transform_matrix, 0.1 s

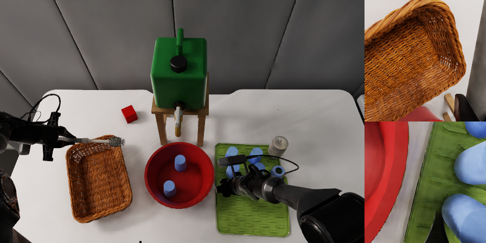R 289 -162 51, 32 7 -94, 22 -98 0, 55. L 373 366 170, 30 -38 -87, 94 -3 34, 14. Camera -6 -23 896, 54 4 -84, 5 -100 -2
right matrix: 0.920 0.222 0.325 0.289 0.210 -0.975 0.070 -0.162 0.332 0.004 -0.943 0.051; gripper: 0.055
left matrix: 0.150 0.942 0.301 0.373 0.924 -0.025 -0.382 0.366 -0.352 0.336 -0.874 0.170; gripper: 0.014

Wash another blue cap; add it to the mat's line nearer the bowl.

right matrix: 0.922 0.210 0.326 0.288 0.199 -0.978 0.066 -0.162 0.332 0.004 -0.943 0.055; gripper: 0.056
left matrix: 0.150 0.942 0.301 0.373 0.924 -0.025 -0.382 0.366 -0.352 0.336 -0.873 0.170; gripper: 0.000
